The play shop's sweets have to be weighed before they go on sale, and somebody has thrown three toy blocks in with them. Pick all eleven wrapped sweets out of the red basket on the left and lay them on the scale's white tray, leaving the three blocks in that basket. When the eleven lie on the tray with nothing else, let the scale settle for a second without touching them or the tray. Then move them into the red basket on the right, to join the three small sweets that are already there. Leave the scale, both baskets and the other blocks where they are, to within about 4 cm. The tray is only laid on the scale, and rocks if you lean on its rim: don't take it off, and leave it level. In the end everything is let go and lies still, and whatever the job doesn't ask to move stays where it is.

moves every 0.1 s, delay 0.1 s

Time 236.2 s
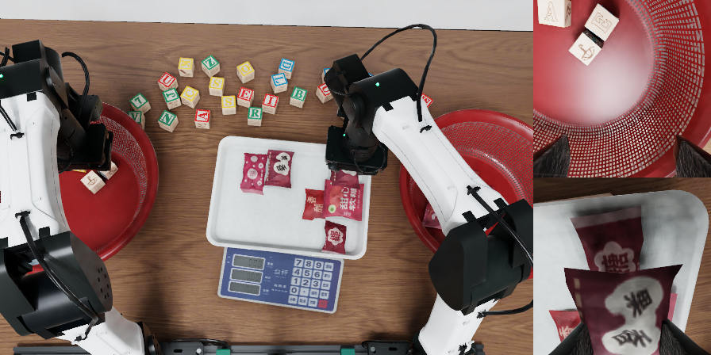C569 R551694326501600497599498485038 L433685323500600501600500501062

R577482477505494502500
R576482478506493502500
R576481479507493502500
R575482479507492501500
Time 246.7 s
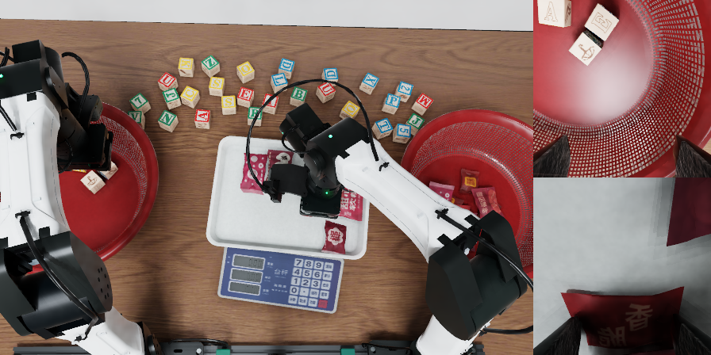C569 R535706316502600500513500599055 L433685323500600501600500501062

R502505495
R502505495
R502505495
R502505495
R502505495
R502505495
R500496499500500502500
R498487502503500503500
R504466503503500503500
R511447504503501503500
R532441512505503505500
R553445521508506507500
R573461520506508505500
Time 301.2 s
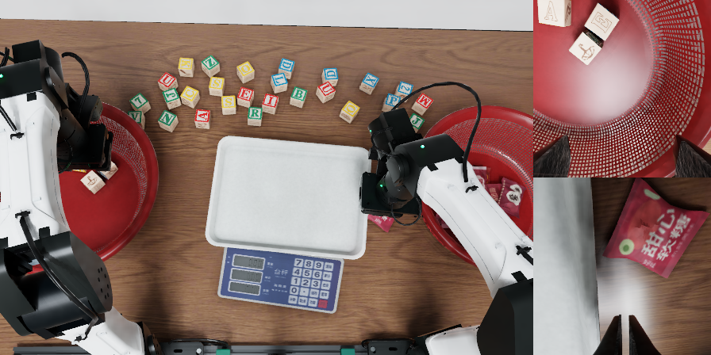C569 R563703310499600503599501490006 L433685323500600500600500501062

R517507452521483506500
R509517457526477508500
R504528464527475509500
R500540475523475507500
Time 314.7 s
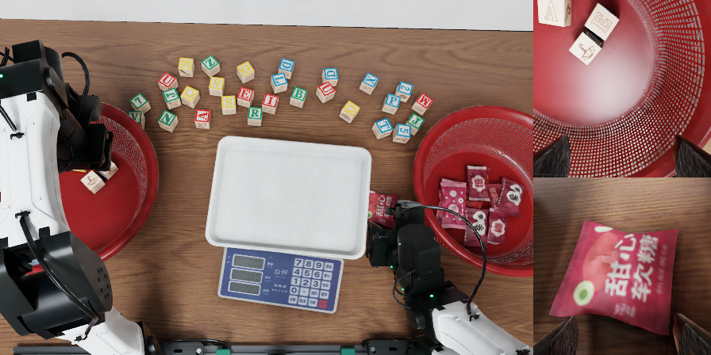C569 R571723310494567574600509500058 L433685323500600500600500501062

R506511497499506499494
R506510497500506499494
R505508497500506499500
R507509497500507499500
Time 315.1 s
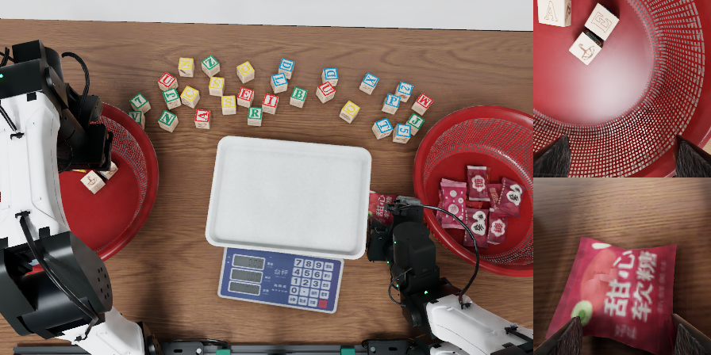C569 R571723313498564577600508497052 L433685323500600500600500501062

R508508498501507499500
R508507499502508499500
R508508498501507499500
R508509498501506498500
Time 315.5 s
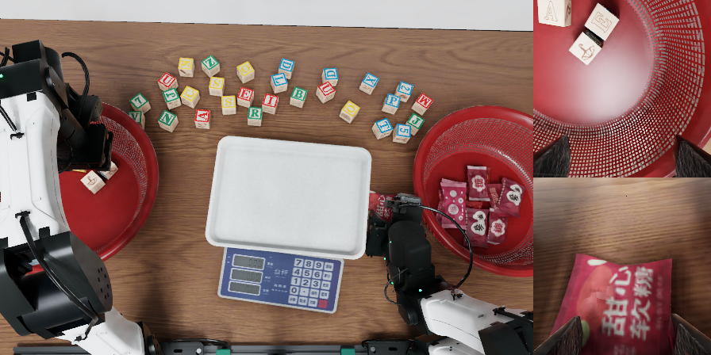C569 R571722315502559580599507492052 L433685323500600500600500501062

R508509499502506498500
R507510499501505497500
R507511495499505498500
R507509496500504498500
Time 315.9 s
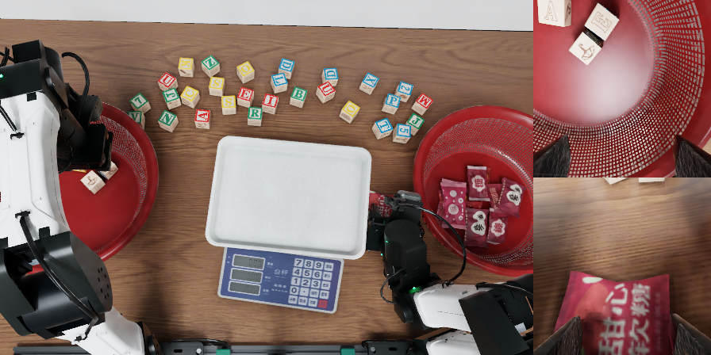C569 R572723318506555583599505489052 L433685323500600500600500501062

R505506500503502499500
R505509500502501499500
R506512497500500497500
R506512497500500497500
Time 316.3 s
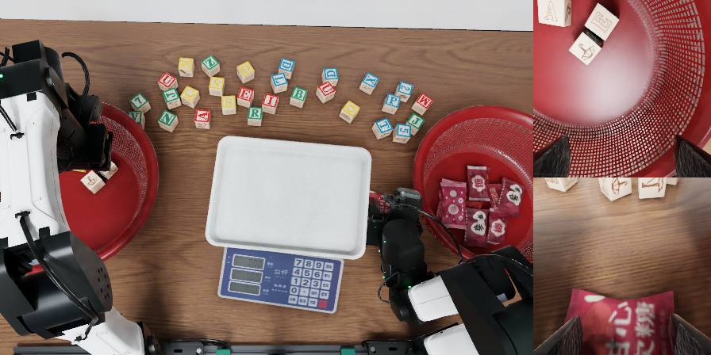C569 R572722321507549587599507488052 L433685323500600500600500501062

R507511497501500497500
R506512497500498497515
R505512496500497497515
R502512497500494497508
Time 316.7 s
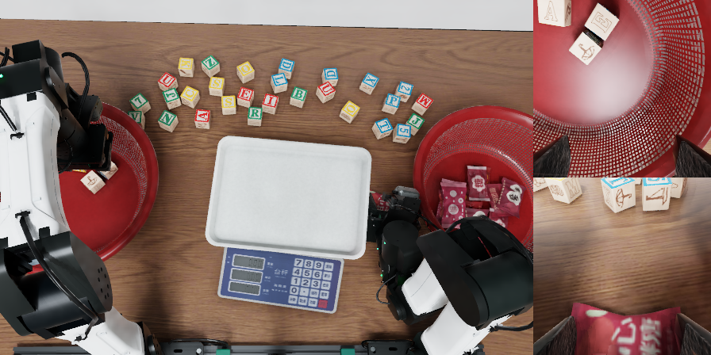C569 R572722324507542590599507490063 L433685323500600500600500501062

R501513494498495498500
R500514493495496497515
R497511495496497496515
R497510496497499496515
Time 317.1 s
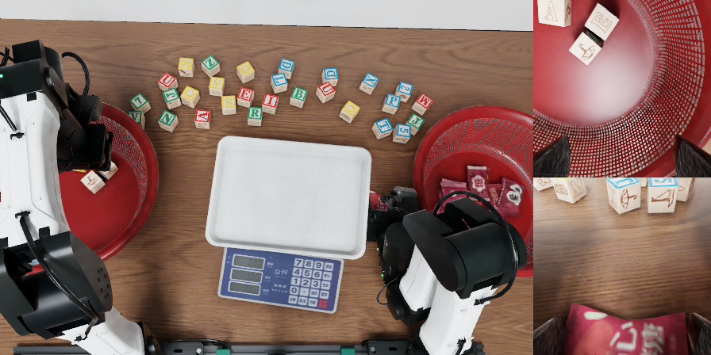C569 R572723325504540591600505493078 L433685323500600500600500501062

R499511496497501495508
R500509495498501496500
R503506495498502497500
R504506494498501498500
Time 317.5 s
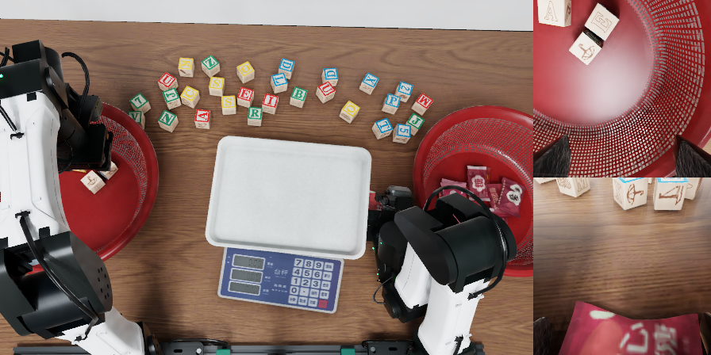C569 R570725326505541591600501494089 L433685323500600500600500501062

R503505494
R502505494
R502505493497501499500
R502505494
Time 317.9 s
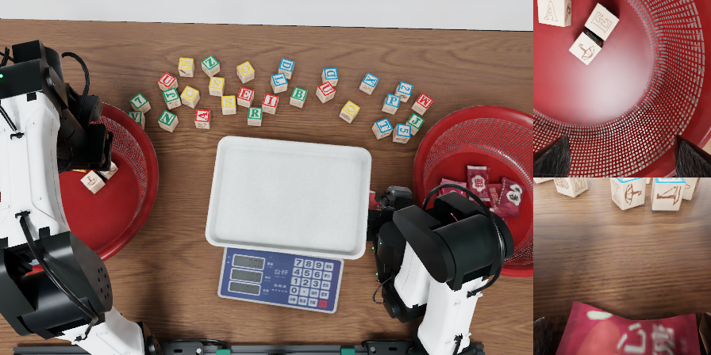C569 R571725326506540591600501493089 L433685323500600500600500501062

R502504494
R502503495
R502503495
R501502497
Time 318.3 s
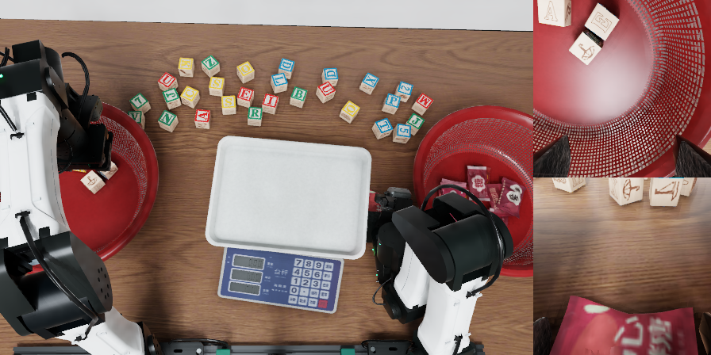C569 R571726325507541591600500493089 L433685323500600500600500501062

R501501498
R501501498
R501501498
hold
hold
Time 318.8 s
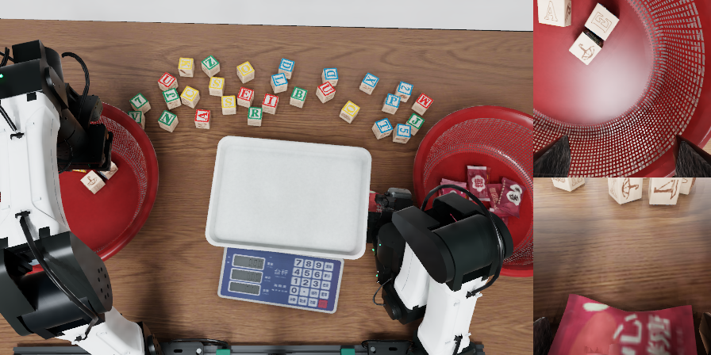C569 R571726325507542591600500492089 L433685323500600500600500501062

R500501500500501500500
R501502501500502500500
R502503501500504499500
R503504501500505499500
R503504501500504499494
R502504502500503499494
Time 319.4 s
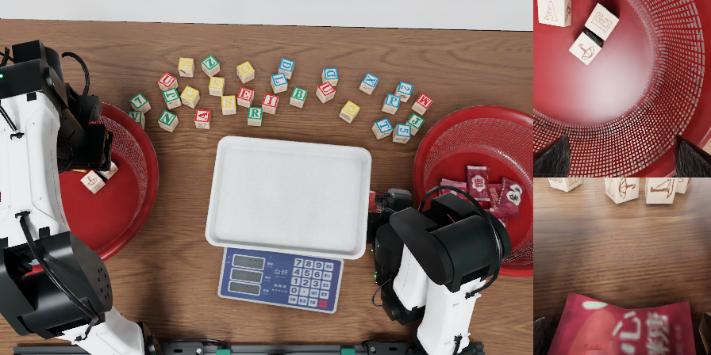C569 R571726324509541591600500490088 L433685323500600500600500501062

R502504502500502499487
R503504503500502499487
R503504503500502499487
R503504502499502498487
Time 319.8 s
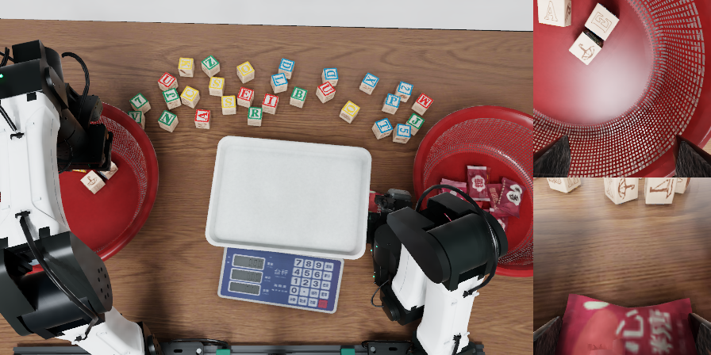C569 R571726325510541591599501489072 L433685323500600500600500501062

R502503501499501499487
R502502501499501499487
R501502500499500499487
R501502500500500499494
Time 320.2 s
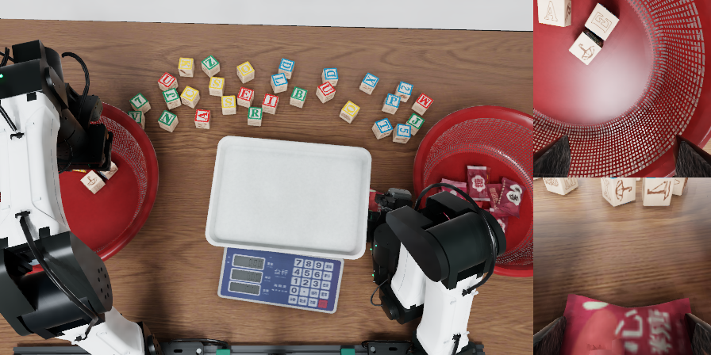C569 R571726325511540591599500488069 L433685323500600500600500501062

R501502500500500499494
R501503500499500499494
R501503500498500499504
R501503500
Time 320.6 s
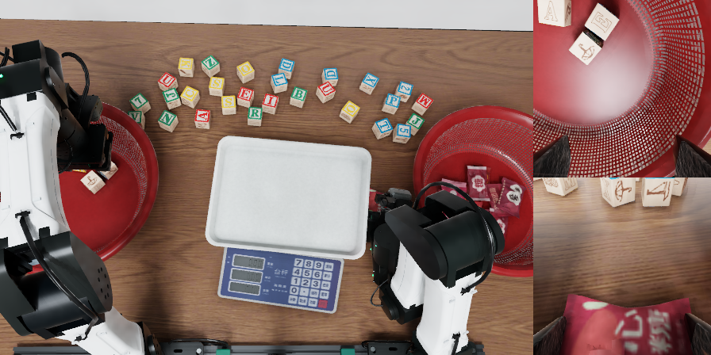C569 R571726325511540591599500488069 L433685323500600500600500501062

hold
hold
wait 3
R503499498499501499500
R506497497500503498500
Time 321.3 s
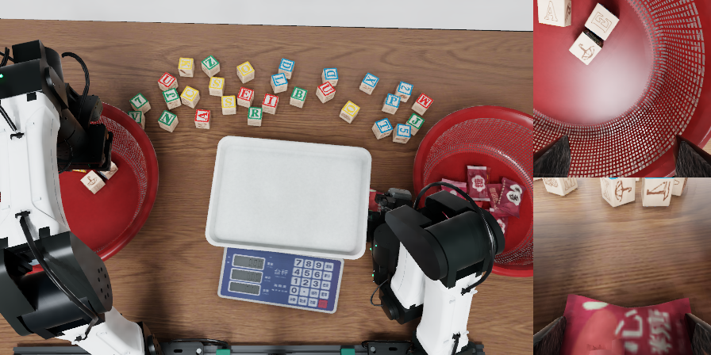C569 R571726325511540591599500488069 L433685323500600500600500501062

R511496494500505496500
R516496492500507495500
R517495487500510494500
R517496482500512494500
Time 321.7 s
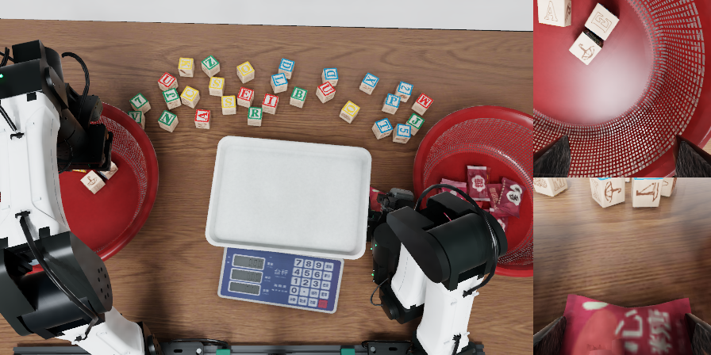C569 R574726325516540590599498484069 L433685323500600500600500501062

R516495477498514496500
R515496475495516499500
R513496472494514502500
R510495472495512505500
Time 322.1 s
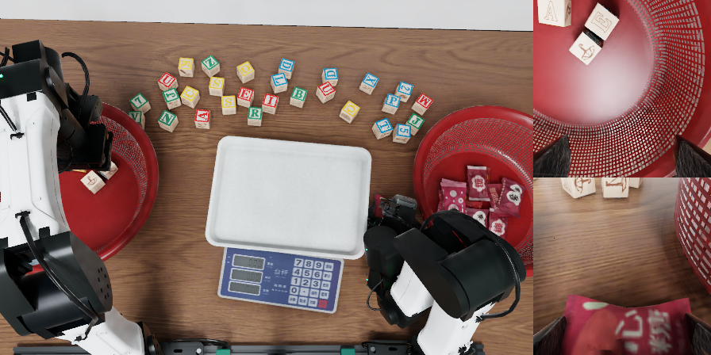C569 R577725319529544585595491471069 L433685323500600500600500501062

R506496472496509509500
R502495473496506512500
R498494474496504514500
R495492476497502515500
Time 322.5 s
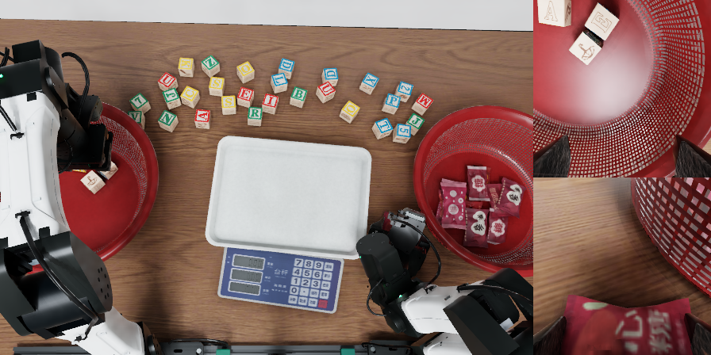C569 R581725308537554576592488463069 L433685323500600500600500501062

R492489478499499515500
R489485481500498515500
R487478484501497513500
R485472487502496512500
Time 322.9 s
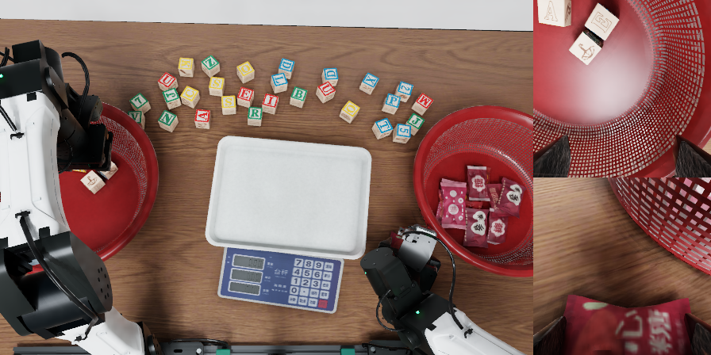C569 R582723297535563569593488465069 L433685323500600500600500501062

R481458499506496513500
R478448507508497513500
R480441511507500512500
R482438512505502511500
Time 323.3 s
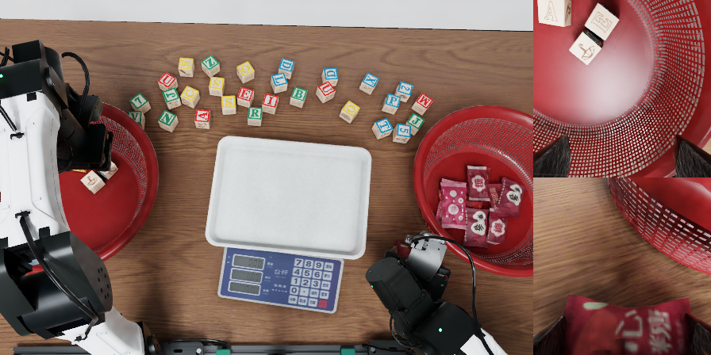C569 R581713292530566569594490468069 L433685323500600500600500501062

R487436514505503511500
R493438515505503509500
R513451523505503507500
R530461532505503505500
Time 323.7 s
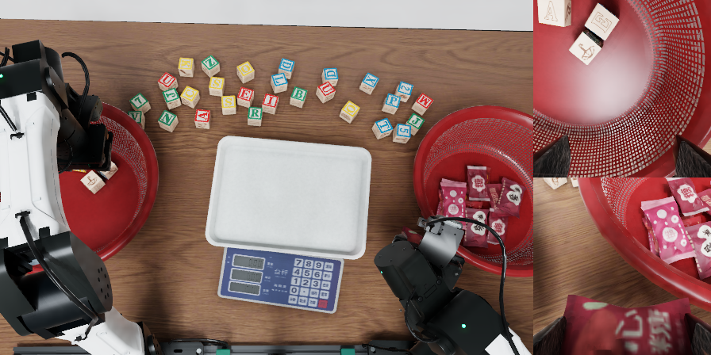C569 R580695296531566569593495463069 L433685323500600500600500501062

R542476539504500502500
R543484543504496500500
R543493546502493498500
R542498546502493498500
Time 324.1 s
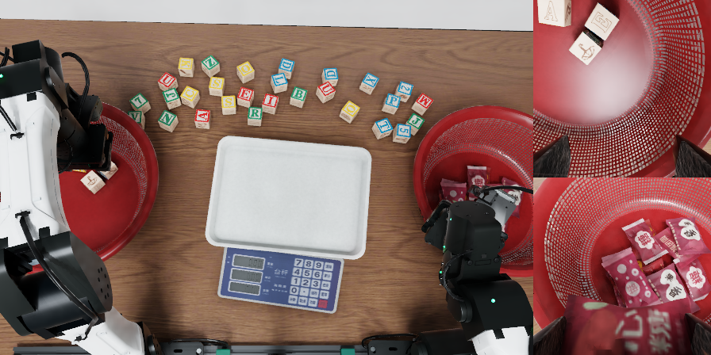C569 R599689307540563567586500448069 L433685323500600500600500501062

R541503547503494498500
R542504549506496498500
R540512549507498498500
R538518547508499498500
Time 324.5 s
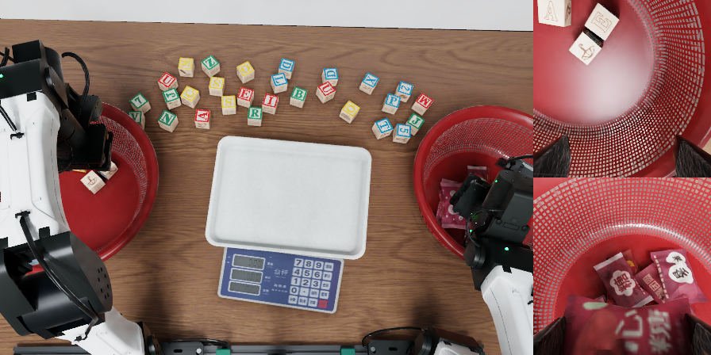C569 R616696321544563564584497445069 L433685323500600500600500501062

R529523539507499498500
R523524533506499499500
R515514525506499499500
R510506519505499500500
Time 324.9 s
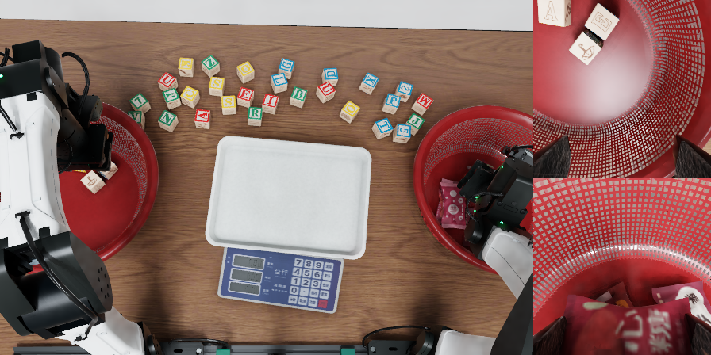C569 R626709332547560564582497443069 L433685323500600500600500501062

R506492516506498499500
R505485514507498499500
R505481514508498498500
R505481514508498498500
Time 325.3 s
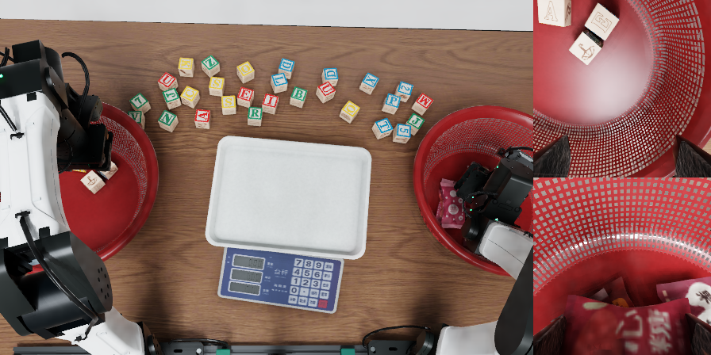C569 R626714333547562563582497442069 L433685323500600500600500501062

R505482513507498499500
R504483512507498499500
R503485510506498499500
R501490507504498500500
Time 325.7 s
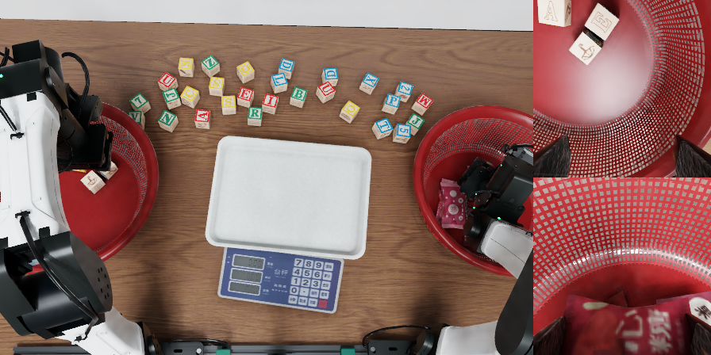C569 R628711335547559566582498443069 L433685323500600500600500501062

R500494504
R500495503
R500496501
R500497500
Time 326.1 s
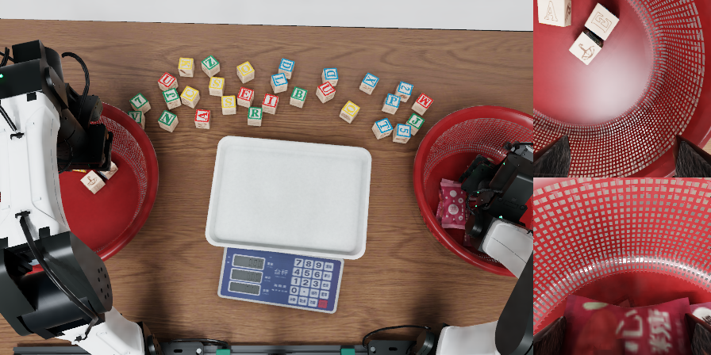C569 R628710336546558568583500444069 L433685323500600500600500501062

R501497500
R501497500
R500497500
R500497500
R500497500
hold
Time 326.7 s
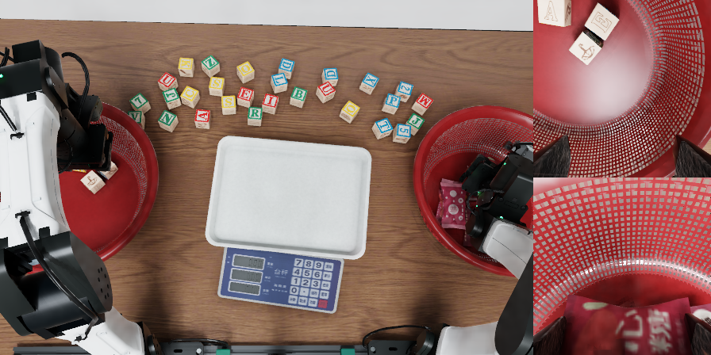C569 R628709336546557568583500444069 L433685323500600500600500501062

hold
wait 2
R501508502
R503515503
R504525504
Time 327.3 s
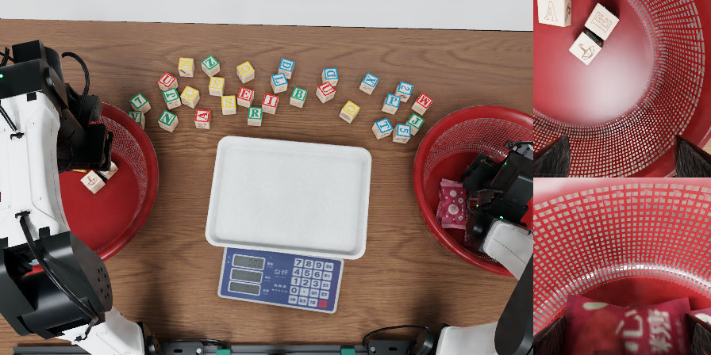C569 R628708337547554570583501444069 L433685323500600500600500501062

R504538502495500501500
R503535500495500502500
R501529498495500502500
R500520497496500501515
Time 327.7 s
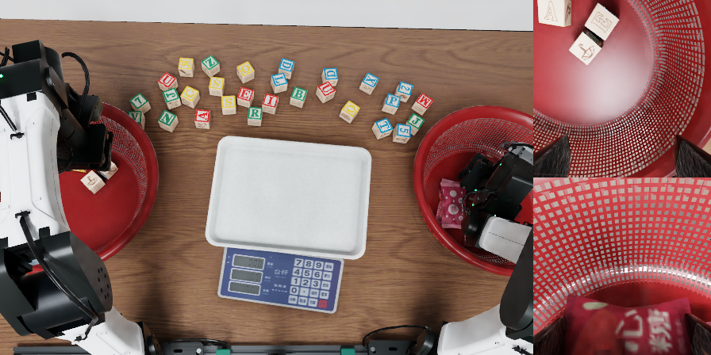C569 R630714339547554570583500444069 L433685323500600500600500501062

R499515497496500501515
R499514497496500501509
R499514497496500501500
R499514497496500501500
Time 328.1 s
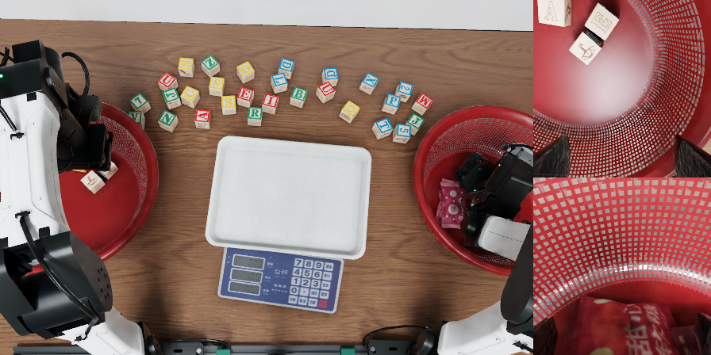C569 R630715339547554570583500444083 L433685323500600500600500501062

R499514496496500501500
R499511497
R499506498
R500503498
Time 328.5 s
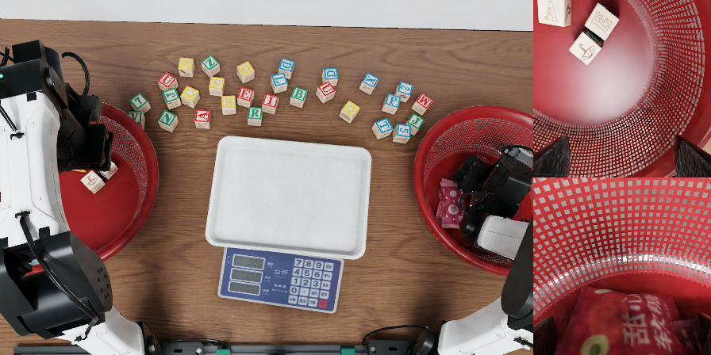C569 R630717339547556568583500444083 L433685323500600500600500501062

R500502499
R500502499
hold
hold
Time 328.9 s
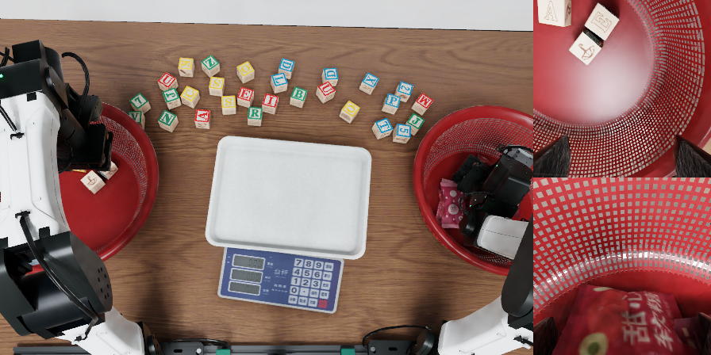C569 R630718339547557568583499444083 L433685323500600500600500501062

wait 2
R498492497
R497484494
R486471485490492502494
R477458480482484503494
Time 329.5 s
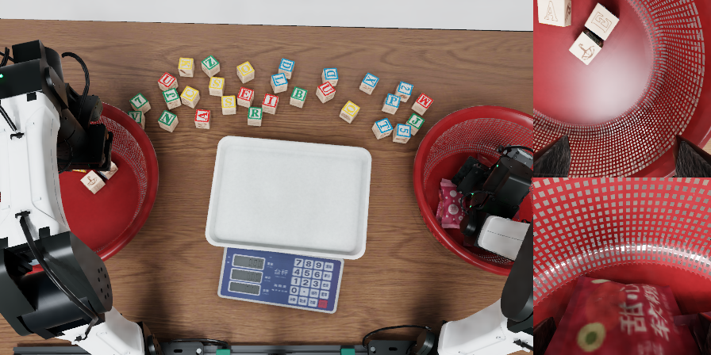C569 R629718336545562564583497444081 L433685323500600500600500501062

R470455482478475504487
R469460489478469504487
R466472490476466505487
R463479488474465506487
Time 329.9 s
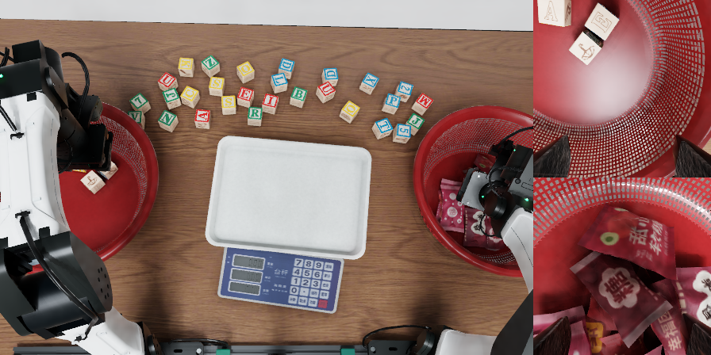C569 R619710324527585545593489466064 L433685323500600500600500501062

R460482490473464507487
R457488492472464507487
R453496492474467507487
R452499491477471507487
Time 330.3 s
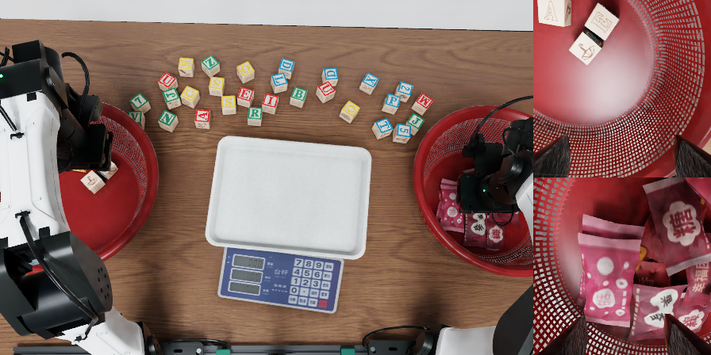C569 R608706317507599514600492503044 L433685323500600500600500501062

R461500495487481505487
R472501499496490503487
R478499499500496502487
R478498496500499502487
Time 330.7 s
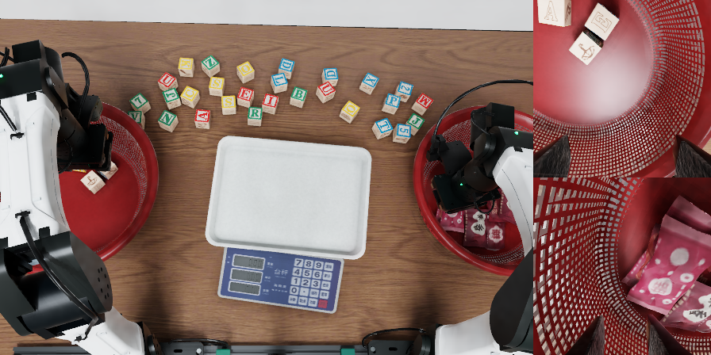C569 R597707315503600500597497524023 L433685323500600500600500501062

R476498493500500502488
R475498490500501502491
R474498488500502502500
R474498487500503502500
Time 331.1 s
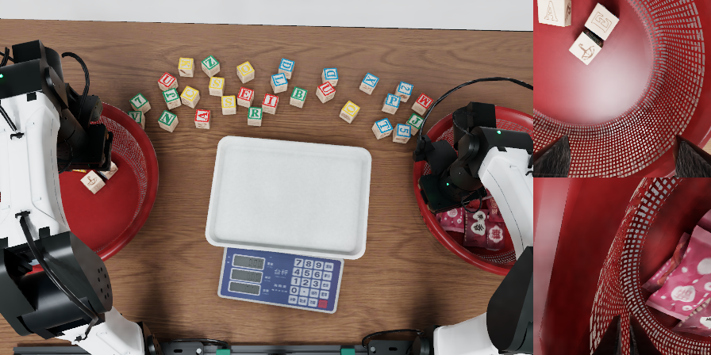C569 R591707315503600500596497527005 L433685323500600500600500501062

R475498487500503503500
R476499487499502503500
R489497490499502503500
R501494493499502503500
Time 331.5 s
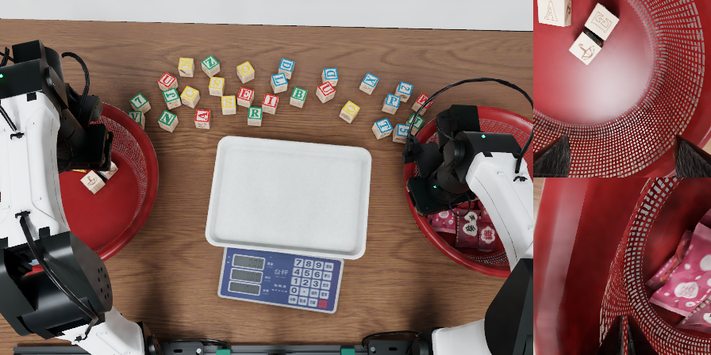C569 R586706314503600501596497526004 L433685323500600500600500501062

R505472495499502503500
R506449497500501503500
R504438507505500503526
R503439509507499502526
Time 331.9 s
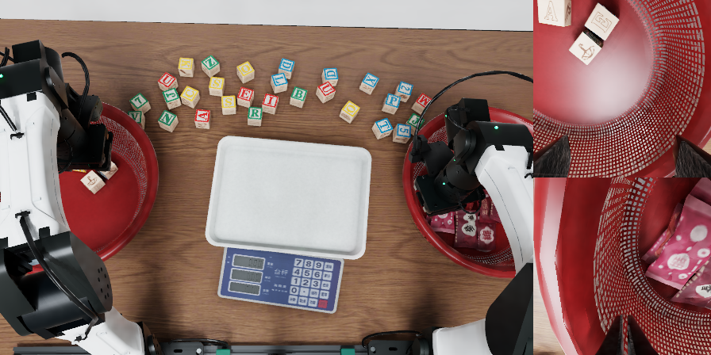C569 R588698312503600495597498525010 L433685323500600500600500501062

R500455505505499503522
R499467503505500503511
R498481501503500503505
R497489499502500503500
